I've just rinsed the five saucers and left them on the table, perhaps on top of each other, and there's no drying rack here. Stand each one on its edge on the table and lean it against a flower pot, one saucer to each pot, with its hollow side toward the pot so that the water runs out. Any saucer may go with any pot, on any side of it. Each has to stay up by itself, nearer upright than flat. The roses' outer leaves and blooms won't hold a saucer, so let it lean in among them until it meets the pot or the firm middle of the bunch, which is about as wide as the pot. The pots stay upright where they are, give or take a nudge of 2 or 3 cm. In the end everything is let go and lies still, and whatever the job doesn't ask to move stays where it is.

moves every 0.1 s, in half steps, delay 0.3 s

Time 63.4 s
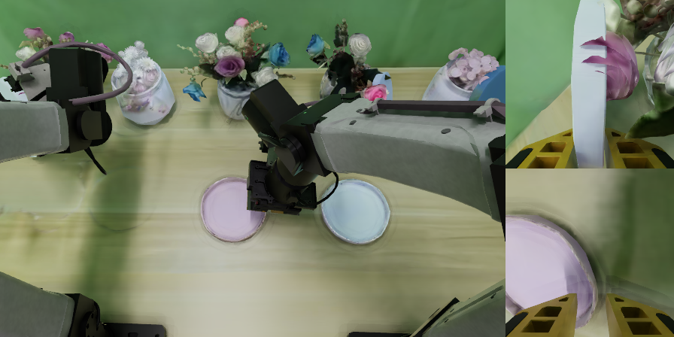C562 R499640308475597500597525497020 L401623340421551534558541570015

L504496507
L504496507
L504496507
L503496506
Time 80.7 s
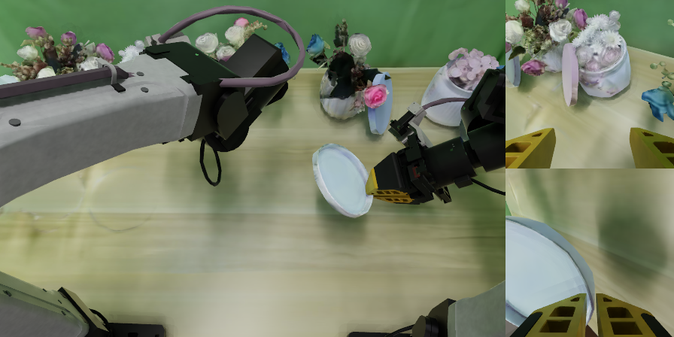C562 R537621310421561496561579491005 L465603336456562565587510549054

R471452524507504510495 L606482411492558426500
R484462518505504506495 L612492412493558427500
R492468515507504505495 L616500413493556430500
R497476511508504503495 L613508416493550442500
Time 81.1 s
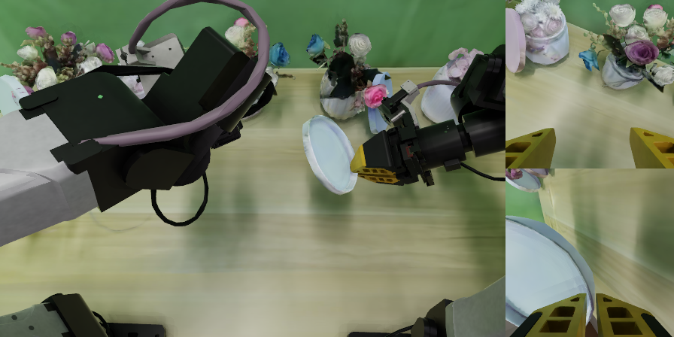C562 R530614315415553498553585495005 L480594324504569573591468525054

R498478510508504503495 L607512419491542451500
R498478510508502503495 L591512428490530468500
R497480508508502503495 L577512436491518481500
R500484508507502502495 L556512452493508490500
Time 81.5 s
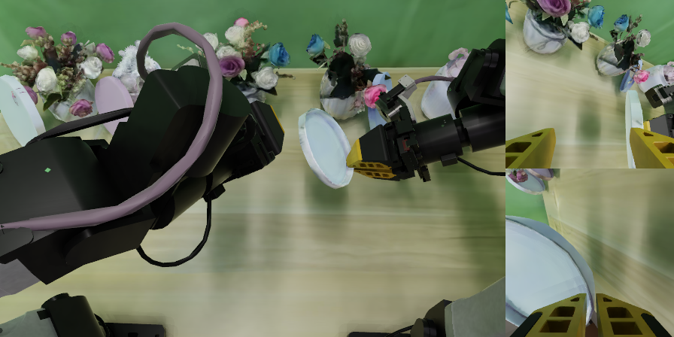C562 R530613315415553499553585494005 L500591313546557568577436501054

R500488506 L540508469
R500494503 L519498488
R500498503 L509490498503496494500
L504482502506498495500
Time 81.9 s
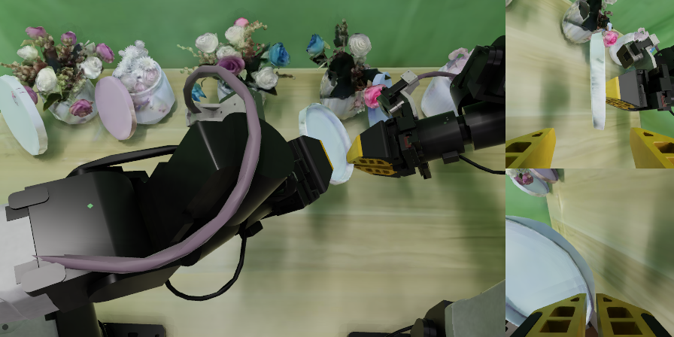C562 R529611316414552501552586496005 L511593304556557560573431498054

L504482502504500496500
L503484500
L504484499
L504484499
